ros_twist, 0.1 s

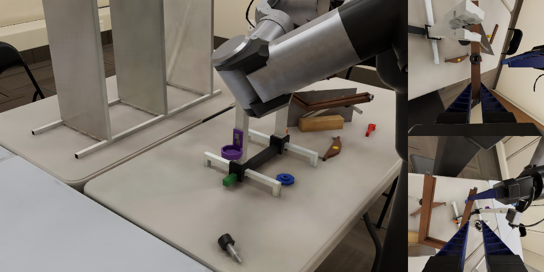R 338 -173 298, -33 68 -65, 19 73 66, 30. L 278 -136 258, 4 -68 -73, 14 -72 68, 20. Camera -206 912 640, 58 -68 -45, -76 -65 0

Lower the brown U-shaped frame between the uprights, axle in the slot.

right_twist: {linear: {x: 0.163, y: -0.026, z: 0.292}, angular: {x: -0.47, y: -2.00, z: 0.77}}
right_gripper: {position: 0.031}
left_twist: {linear: {x: 0.000, y: 0.000, z: 0.000}, angular: {x: 0.00, y: 0.00, z: 0.00}}
left_gripper: {position: 0.000}
